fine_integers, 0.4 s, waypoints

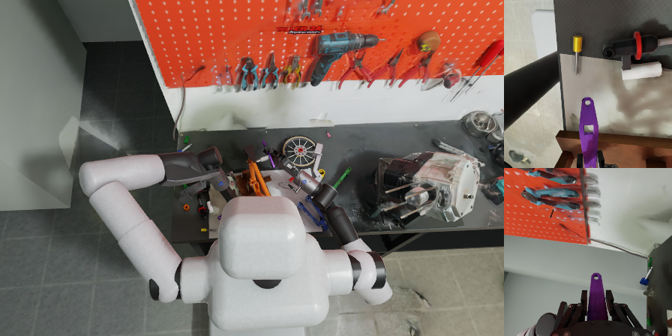R 455 -46 209, 65 74 14, 17 4 -98, 25. L 287 64 82, -30 -38 -88, 93 6 -35, 20. Camera -117 42 1152, 47 -3 -88, -5 -100 1
45523,-4614,20853,-13915,4435,-6756,2516,28705,6411,8163,19893,22771,-7768,1965

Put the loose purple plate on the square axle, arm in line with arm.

45526,-4608,20855,-13911,4451,-6752,0,32207,6772,10554,14846,24398,-12231,611
